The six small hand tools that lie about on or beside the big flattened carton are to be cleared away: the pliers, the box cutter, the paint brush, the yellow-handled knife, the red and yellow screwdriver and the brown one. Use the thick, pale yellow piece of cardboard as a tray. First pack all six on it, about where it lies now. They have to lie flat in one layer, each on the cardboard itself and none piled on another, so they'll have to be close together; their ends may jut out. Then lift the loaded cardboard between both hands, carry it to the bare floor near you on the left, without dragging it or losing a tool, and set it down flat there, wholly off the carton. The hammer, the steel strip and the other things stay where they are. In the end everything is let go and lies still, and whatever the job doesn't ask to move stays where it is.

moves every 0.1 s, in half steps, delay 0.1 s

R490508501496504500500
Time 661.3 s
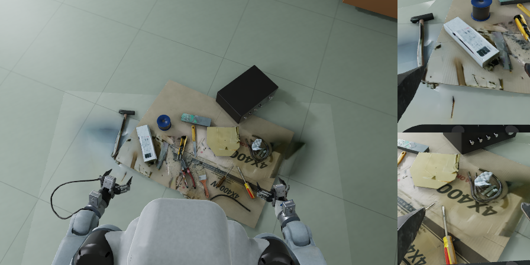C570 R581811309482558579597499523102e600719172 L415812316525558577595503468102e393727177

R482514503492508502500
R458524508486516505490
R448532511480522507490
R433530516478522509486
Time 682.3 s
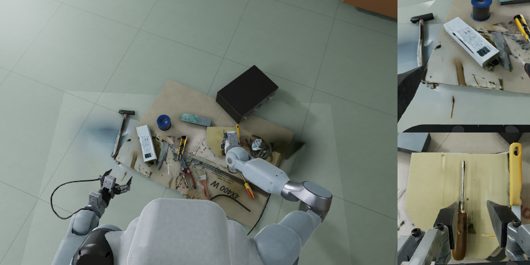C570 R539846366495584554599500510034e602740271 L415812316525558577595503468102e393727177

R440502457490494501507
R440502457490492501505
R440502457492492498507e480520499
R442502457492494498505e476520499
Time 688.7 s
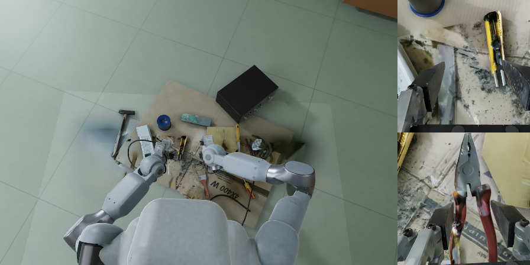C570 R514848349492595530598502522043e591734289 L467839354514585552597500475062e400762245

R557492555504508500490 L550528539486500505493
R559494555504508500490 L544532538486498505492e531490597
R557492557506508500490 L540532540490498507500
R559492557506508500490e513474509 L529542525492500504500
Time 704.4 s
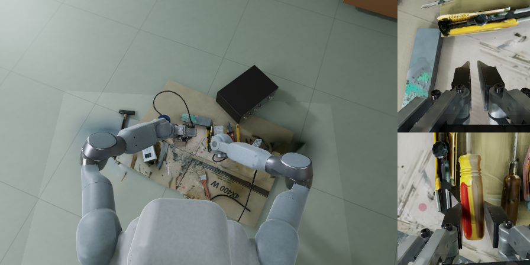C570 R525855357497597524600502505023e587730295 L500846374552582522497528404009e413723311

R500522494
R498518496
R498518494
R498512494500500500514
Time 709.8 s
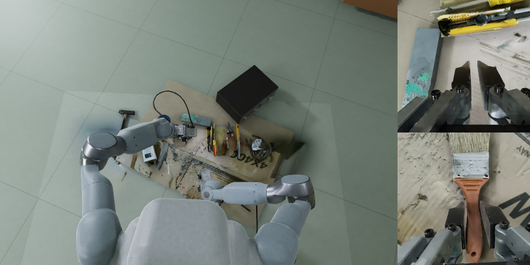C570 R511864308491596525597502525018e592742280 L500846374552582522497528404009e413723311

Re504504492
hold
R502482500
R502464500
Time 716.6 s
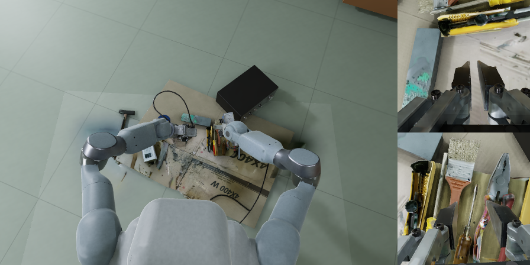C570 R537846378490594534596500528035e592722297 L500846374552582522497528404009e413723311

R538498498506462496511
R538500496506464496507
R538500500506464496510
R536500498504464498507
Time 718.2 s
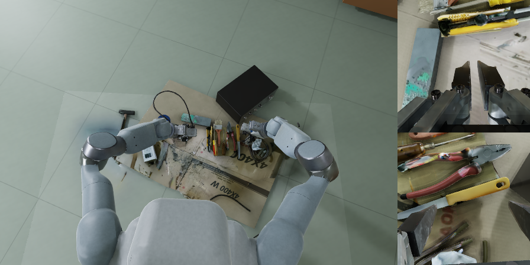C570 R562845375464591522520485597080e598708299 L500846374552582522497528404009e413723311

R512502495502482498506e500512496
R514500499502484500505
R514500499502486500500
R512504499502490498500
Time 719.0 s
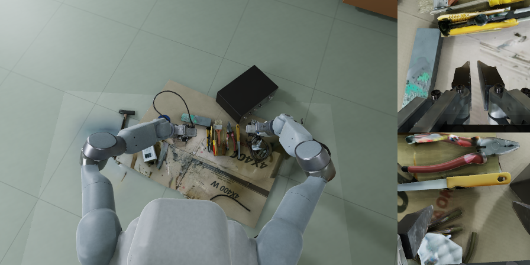C570 R566845375462591517500481598087e596711299 L500846374552582522497528404009e413723311

R498502498
R498502498
R498502498
R496502496
R496502496
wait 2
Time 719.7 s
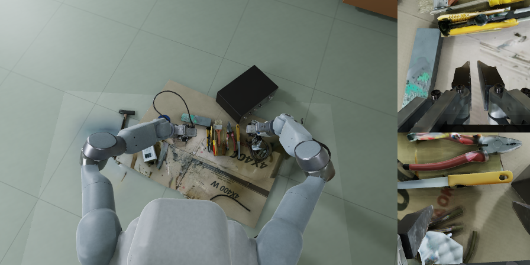C570 R566846375461591517499482598087e596711299 L500846374552582522497528404009e414723311

hold
R494516500 L514514501
R488532501 L528528501
R482546499 L544542498
R484552503500498500500 L548548500
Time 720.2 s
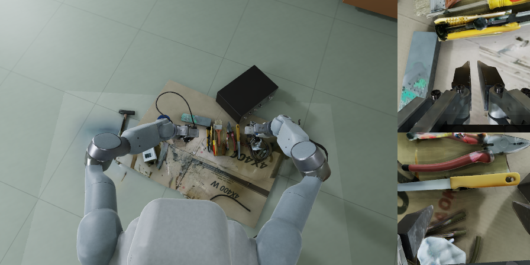C570 R565850374461591516499482598087e593715300 L504849374553582522497528404009e418726311

R488546503 L538546502
R492540502 L524542503
R496534504 L512540505
R492532502 L508540504e539540478
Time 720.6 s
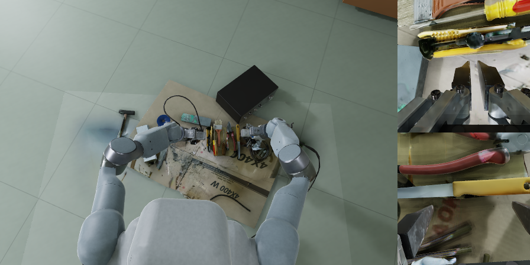C570 R561859374461591515497482598087e585724300 L512858374553582522497528404009e429733309

R492518502 L508524502e525528483
R494504502 L508508504
R492496504 L512498503
R488496505 L516498499
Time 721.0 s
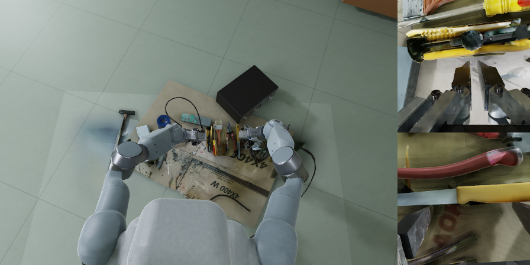C570 R560863374462591515498483598087e582728300 L514862374552582522497528404009e434737307

R484496505 L516496499
R480496505 L520494497
R478494503 L522492497
R474494503 L526492495
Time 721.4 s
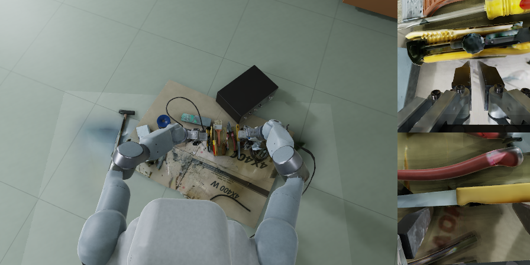C570 R559863374463592516498482598087e582727300 L514862374551583523498528404009e435737307

R472492501 L530488494
R468488502 L532484494
R470482500 L532476492e492502498
R470478500 L532470492500504494500e484498499
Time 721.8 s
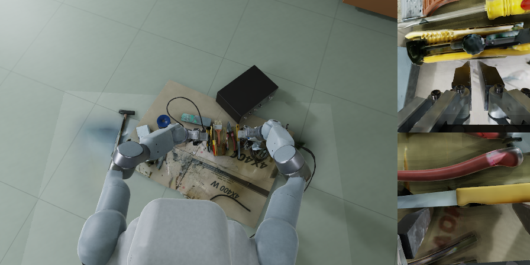C570 R559862374464592516499482598087e583725300 L514862374549584523497528404009e434737307

R474474499 L538464490499502490500
R474472497 L538462490500502492500
R472478501e518486497 L536468492500502494500
R474488503e508498496 L538476494500504494500
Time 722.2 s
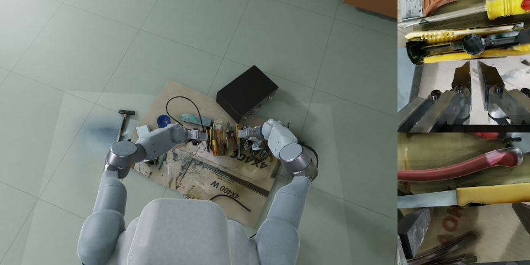C570 R559859373464592516498482598087e587721301 L514859373550584523498527404009e430736307

R470492504 L534482496502502494500
R470494502 L532484494502502494500
R472494501 L534484492500504492500
R472494501 L534486492500504494500
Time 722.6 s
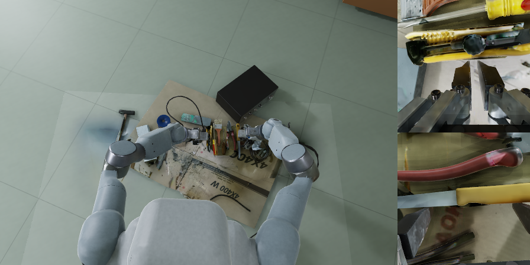C570 R559858373464592516498482598087e588721300 L514858374550584523498528404009e429736308

R472494501 L534486494500502494500
R472494501 L534486494500502494500
R472494501 L534486494500502494500
R472494501 L536486494500502494500
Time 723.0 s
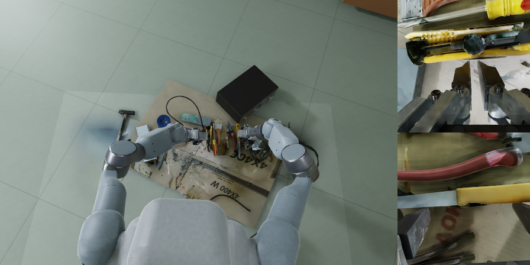C570 R559858373464592516498482598087e588721300 L514858374550584523498527404009e429736308

R472494501 L536484494500504494500
R474494501 L536484494500504494500
R474494501 L536484494502502492500
R474494501 L536484494502502492500
R472494501 L536484492500504494500
R472494501 L534484492500504494500
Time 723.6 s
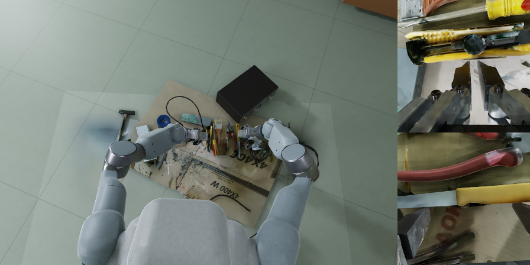C570 R559858373464592516498482598087e588721300 L514858374550584523498528404009e429736307

R472494501 L534484494500504494500
R472494501 L536484494500504494500
R474494501 L536484494500502494500
R474494503 L536484496502502494500
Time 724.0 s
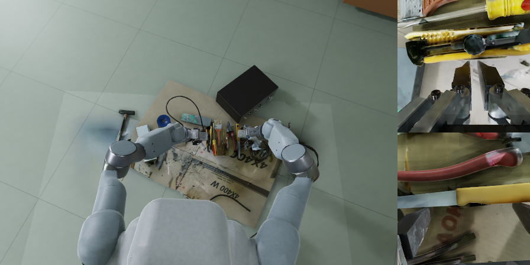C570 R559858373464592516498482598087e588721300 L513858373550584522498527404009e429736308

R474494503 L536484494502504492500
R474494503 L536484494500504492500
R472494501 L534484494500502494500
R472494501 L534484494500502494500
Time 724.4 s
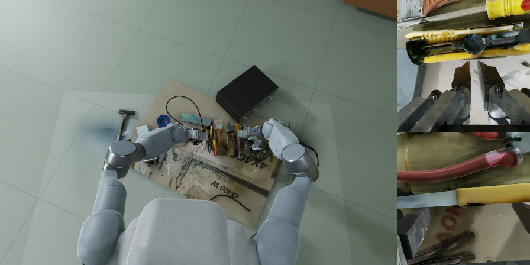C570 R559858373464592516498482598088e588721300 L514858374550584523498527404009e429736308

R472494501 L536484494500502494500
R474494503 L536484494500504494500
R474494503 L536484494500504494500
R472494503 L536484494502504494500
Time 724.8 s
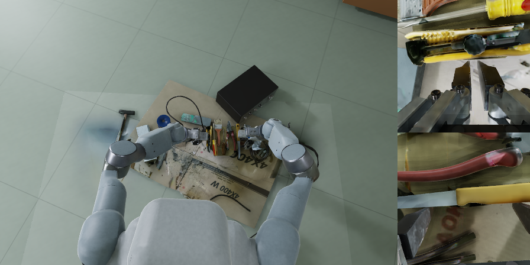C570 R559858373464592516498482598088e588721300 L514858373550584522498527404009e429736308

R472494503 L534484494502502494500
R472494503 L534484494500502492500
R472494501 L534484494500504492500
R470492502 L532484494500504494500
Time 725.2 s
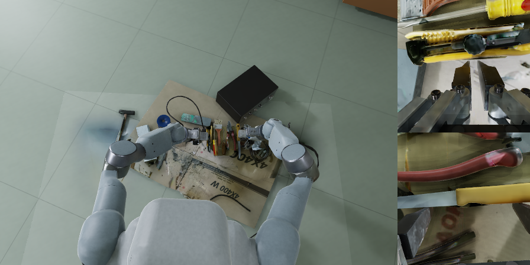C570 R559858373464592516498482598088e588721300 L514858374550584523498528404009e429736308

R470492502 L532486494500502494500
R472494503 L534486494500502494500
R472494503 L534484494502502494500
R472492503 L534484494502502494500
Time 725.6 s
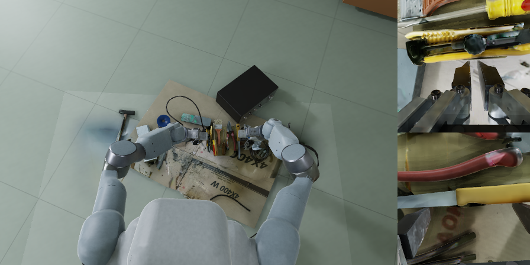C570 R559858373464592516498482598088e588721300 L514858374550584523498527404009e429736308

R470494502 L534486494500504494500
R470494502 L534486494500504494500
R472494503 L534484494500502494500
R472494503 L534484494500502494500
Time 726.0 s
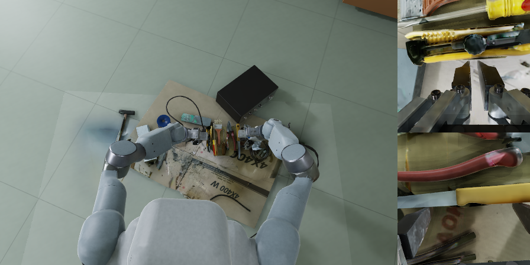C570 R559858373464592516498482598088e588721300 L514858374550584523498527404009e429736308

R472492503 L534484494502502494500
R472492503 L534484494502504494500
R472492503 L534484494500504494500
R472494503 L534484494500504492500
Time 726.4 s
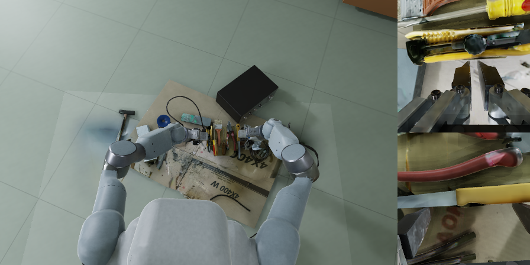C570 R559858373464592516498482598088e588721300 L514858373550584523498528404009e429736308

R472492503 L534484496500502492500
R472492503 L534486494500502494500
R470494502 L532486494500502494500
R472494503 L534486494500502494500
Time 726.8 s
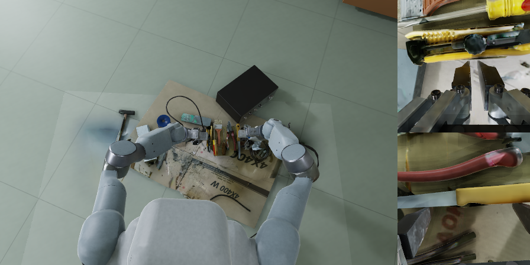C570 R559858373464592516498482598088e588721300 L514858373550584523498527404009e429735308

R472492503 L534486494500502494500
R470480502 L534474490500502494500
R470468498 L531460488500502494500
R468450496500498504500 L533440484500504492500
R466440492 L531430480498504492500
R453442482498498506500 L521434471498504494500
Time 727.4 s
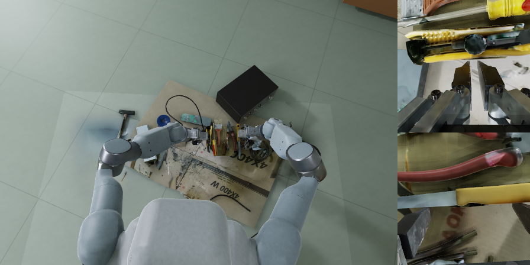C570 R558853371464592515499483599088e593715300 L513853372550584522498527404009e423732308

R443450475498498506500 L514442461498504494500
R432468463498496506500 L501462450498502492500e441492485
R424478458500496506500 L493474442500502492500e441500477
R419486452500496506500 L489482437498502492500
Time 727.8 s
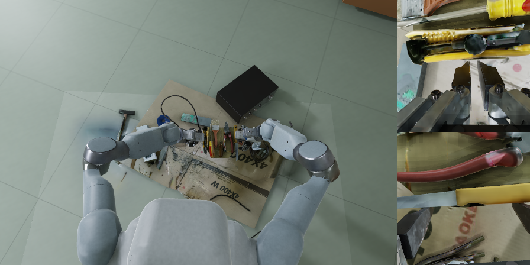C570 R552847365464592514499484599088e598708298 L507846366549584522499526403009e412728307

R419488450498496506500e515498489 L489482435498504492500
R417486452498496506500e513502489 L489484437500504494500
R413486450500496508500 L485486437500504494500
R415486448500496508500 L485486435498504492500
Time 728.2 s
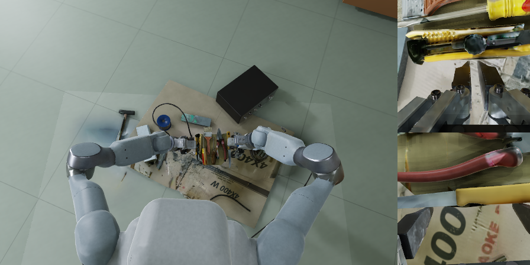C570 R542847356465593513498485599088e601707297 L497846356549584522500525403009e400726302

R417486448500496506500 L487484435498504492500
R417486450500496506500 L487484437500504494500e454498462
R417488448498496506500 L487484435500504492500e454500460
R419488448498496506500 L489484435498502492500
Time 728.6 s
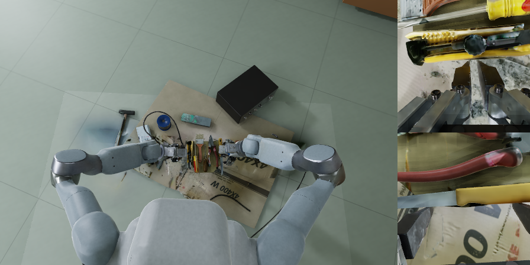C570 R532846346465593513497485599088e602707296 L487846346549584522500525403009e389724295

R417486450500496508500e500516494 L487484439498502492500
R415486450500496508500e498520494 L487486439498504492500
R415486448498498508500 L485486437500504492500
R415486450500498506500 L485486439500504492500
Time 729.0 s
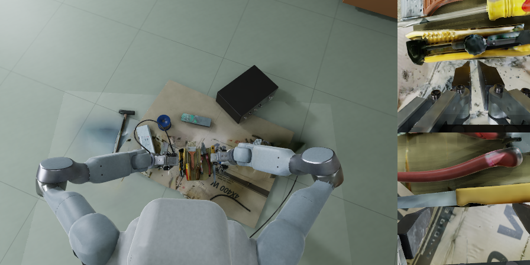C570 R522847336465593512496486599088e602710295 L476846335549584522501524403009e380722288

R413486450500496506500 L483486439498504492500
R411484453500496508500 L481488441498502494500
R412484455500496508500 L481488443500502494500e468490456
R412486455498496508500 L483488443500504492500e468490456
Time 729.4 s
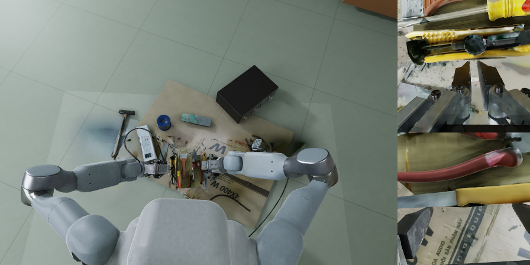C570 R511847326465593511496486599088e599713296 L465847326548585522501524403009e373718281

R412486457500496508500 L481488445497502490500
R412486461502498506500 L481486449500502492500
R410486457500498506500 L481488447500504492500
R410486457498496508500 L481490445498504492500
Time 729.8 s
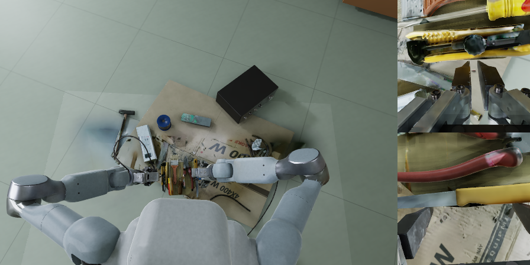C570 R499847318465593511495486599088e594718297 L454847317548585522502524403009e366714272

R410486459500496508500 L479492447498502492500
R410486461500498508500 L479492451500502492500
R408486459500498508500 L479492449500502492500
R410488463500498508500e445518521 L479492451500502492500
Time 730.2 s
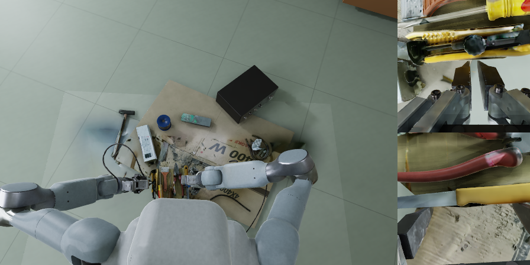C570 R487848309465593510494487599088e587724299 L442848308548585522502524403009e362709265

R408486461500496508500e439514523 L479494451498502492500e486488465
R410486465502494508500 L480494453497504490500e486488467
R410488467502498508500 L482492457499502490500
R410488465500498508500 L480494457500502492500
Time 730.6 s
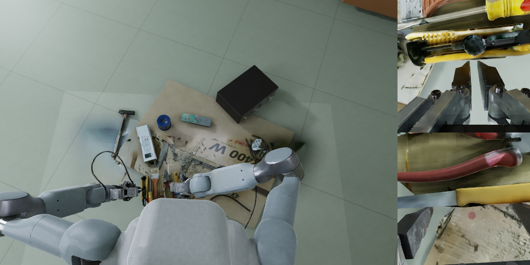C570 R475849301464593510493487599088e577728301 L430849299548585522503523403009e359706259

R408486463500498508500e433516514 L478494455500502492500
R408486465502498508500e429514516 L478494457500502492500
R408486465502496508500 L480496455500502492500
R414488466500498506500 L486496457499502490500
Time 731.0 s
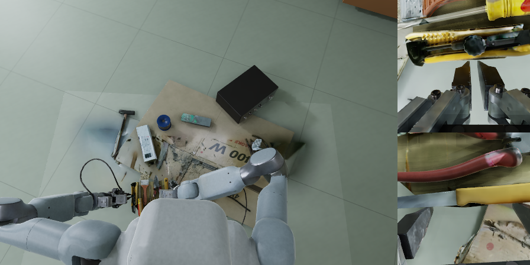C570 R463850294464593510492487599088e566733302 L417850292547585522503524403009e357702254

R416488466500498508500 L486498459499502490500
R423494474500500508500e442514499 L492506468500502492500
R431502478500500508500e442510501 L501512472500502492500
R443514487502498508500 L513524479499504490500
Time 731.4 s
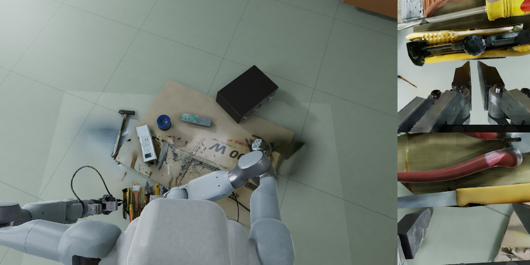C570 R452852287464593509492487599088e556738301 L407852285547585523504524403009e356701252

R455524490502500506500 L525532483499504490500
R466526496500500506500 L531534488500504492500
R470522498500500508500 L534530492500504492500
R476512503502500508500 L538522496499502490500e510534501
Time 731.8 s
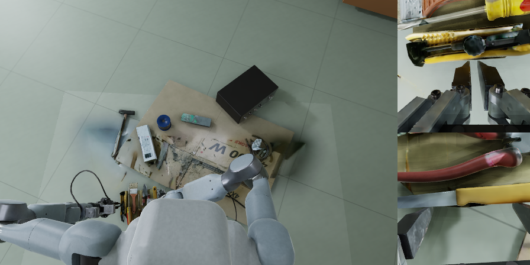C570 R449859285464593509491487599088e550741299 L404859283547585523504524403009e358706254

R476506501500500506500 L536514494497502490500e508528498
R474502501 L534512494500502492500
R476502505502500506500 L534512498500502492500
R484500503502500506500 L528506495500502492500
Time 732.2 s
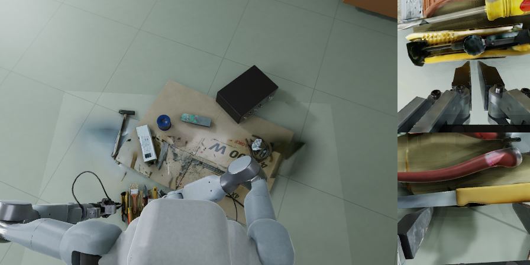C570 R449863285464593509491487599088e549742298 L404863282548585523504524403009e359710254

R490496505500500506500 L520500495500502492500
R496496504 L512498495500502494500
R504500506 L506498496
R512498505 L496500494
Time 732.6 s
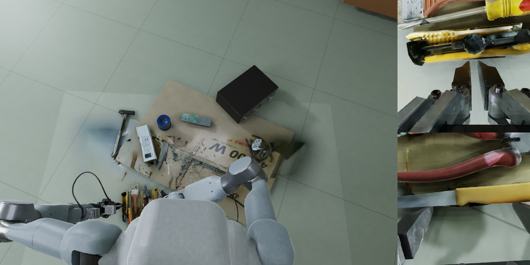C570 R450864285462592509491487599088e550743298 L404864282550583523504524403009e359712255

R520498507e528502497 L488500495
R522488509e530498498 L482492497
R518478503 L480482497
R514458501 L480462497
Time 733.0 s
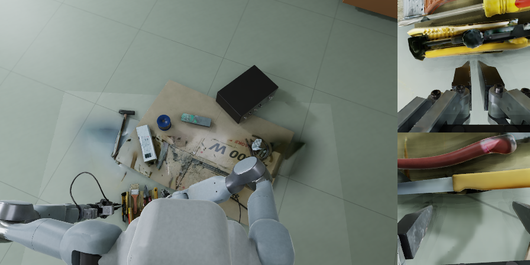C570 R453863285461592509491487599088e555742298 L402862282551583523504524403009e359710254

R518446509 L486448499
R518440509 L486442501
R516438507 L490442503
R512448507 L492452502
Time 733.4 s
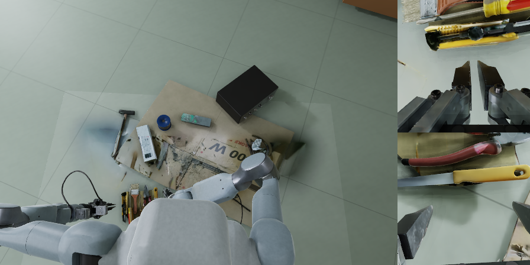C570 R457853285461592509491487599088e560738300 L397853281551583522504523403009e356702251

R508458508e507462526 L494462502
R506476506e497472520 L500480502
R502490508 L502492504
R502498504 L504498502
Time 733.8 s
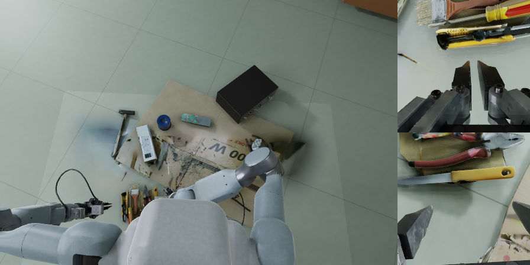C570 R458847286461592509492487599088e563733303 L396847281551583522504524403009e355696248

R500498504
R500500504
R500500504
R500500504
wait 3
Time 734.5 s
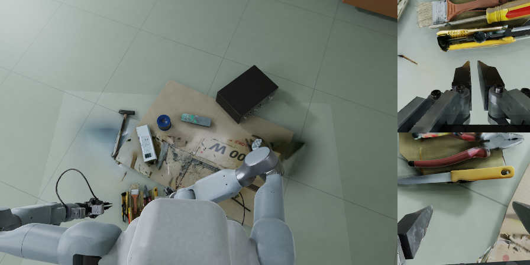C570 R458847286461592509492487599088e563733304 L396846281551583522504524403009e355696248

hold
L502500500500500500540
L500500500500500500540
L500500500500500500540
L498500500500500500540
